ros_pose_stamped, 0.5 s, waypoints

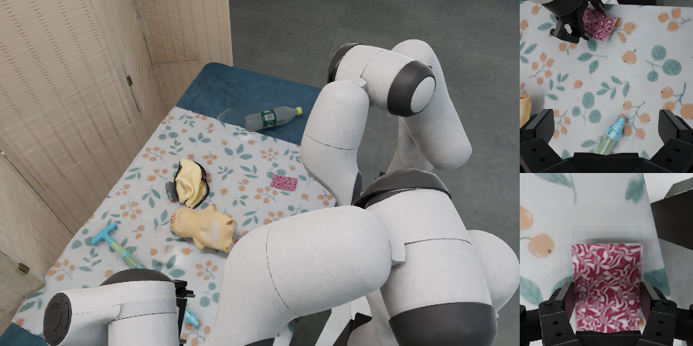R 268 233 34, -1 -1 -100, -94 34 0, 53. L 439 364 240, -28 -35 -89, -14 93 -33, 85. Camera 220 535 1068, 18 -57 -80, -95 -30 0
right_pose: {position: {x: 0.2679, y: 0.2332, z: 0.0338}, orientation: {x: 0.575, y: -0.818, z: 0.003, w: 0.008}}
right_gripper: {position: 0.0525}
left_pose: {position: {x: 0.4391, y: 0.3642, z: 0.2399}, orientation: {x: 0.046, y: -0.971, z: 0.175, w: 0.153}}
left_gripper: {position: 0.0847}

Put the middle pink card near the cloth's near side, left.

right_pose: {position: {x: 0.2732, y: 0.2412, z: 0.0228}, orientation: {x: 0.578, y: -0.816, z: -0.003, w: 0.003}}
right_gripper: {position: 0.0424}
left_pose: {position: {x: 0.4392, y: 0.3641, z: 0.2398}, orientation: {x: 0.046, y: -0.972, z: 0.175, w: 0.153}}
left_gripper: {position: 0.0850}
